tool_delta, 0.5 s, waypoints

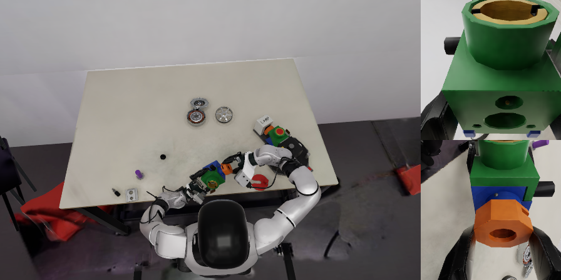R 73 891 388, -76 65 1, -59 -69 41, 50. L 9 933 370, 79 -40 46, 59 69 -41, 63. Camera 1049, 0 87 50, 100 0 0

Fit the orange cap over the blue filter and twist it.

R503502509501500501486 L500500500500500500486
